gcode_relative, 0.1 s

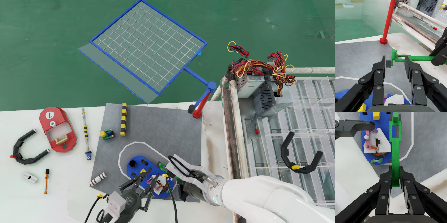R 469 -49 174, 13 27 -96, 82 -57 -5, 12. L 485 47 176, 78 -59 -21, -55 -80 25, 31. Camera 447 23 918, 34 -3 -94, 3 -100 4

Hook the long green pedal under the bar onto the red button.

T1 G91 G1 X0.0 Y0.0 Z0.0 A0.0 B0.0 C0.0 S0.0
T2 G91 G1 X4.1 Y-2.9 Z-1.5 A0.9 B-0.4 C0.1 S25.1
